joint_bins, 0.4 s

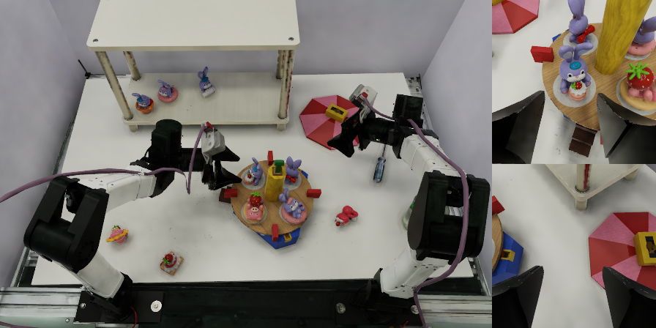R joints -8 96 64 -11 -54 -38, 418 -238 142, 53 74 -40, 81 -58 0, 66. L joints -22 92 45 24 58 20, 311 33 136, 14 -97 -21, -99 -14 -1, 59. Camera -178 -6 942, 53 1 -85, 1 -100 -1

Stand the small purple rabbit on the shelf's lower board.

140 64 42 213 132 186 214 128 128 128 128 128 128 183
